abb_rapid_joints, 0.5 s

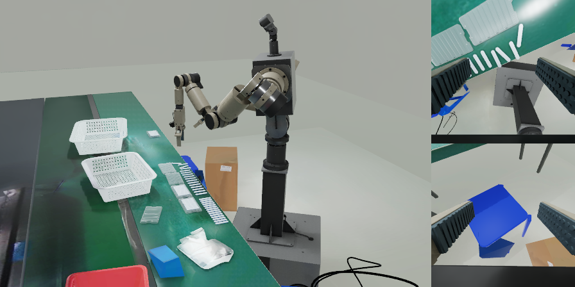R joints 118 -88 69 83 -10 -58 -153, 581 -436 13, 76 -2 -65, -3 -100 -1, 76. L joints -135 -121 118 -81 5 130 -46, 472 222 129, 0 0 -100, 14 -99 0, 75. Base. Head 0 36. Camera -145 2057 832, 22 -91 -34, -97 -23 0
T_ROB_R: MoveAbsJ [118.4,-88.4,69.3,83.2,-10.1,-58.5,-153.4], vmax, fine, tool0;
T_ROB_R: g_MoveTo 75.6;
T_ROB_L: MoveAbsJ [-135.0,-121.4,117.7,-81.2,4.8,129.7,-46.0], vmax, fine, tool0;
T_ROB_L: g_MoveTo 75.4;
Set_base [0.0,0.0,0.0];
Set_head [0.0,35.7];

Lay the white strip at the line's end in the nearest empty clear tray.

Set_base [23.4,0.7,-1.8];
